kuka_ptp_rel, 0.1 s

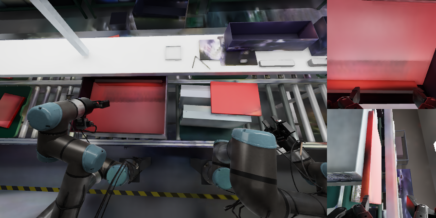R joints -11 -99 121 -33 -35 -77, 314 -533 324, 92 39 -11, 13 -1 99, 67. L joints 72 -126 112 -103 -81 -15, 379 364 424, 48 1 -88, 0 100 2, 88. Camera 152 -4 1039, 29 6 -95, 2 -100 -5

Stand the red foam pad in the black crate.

R: PTP_REL {A1 0.04, A2 0.81, A3 0.69, A4 -0.29, A5 0.17, A6 -1.54}
R: GRIP(54.0)
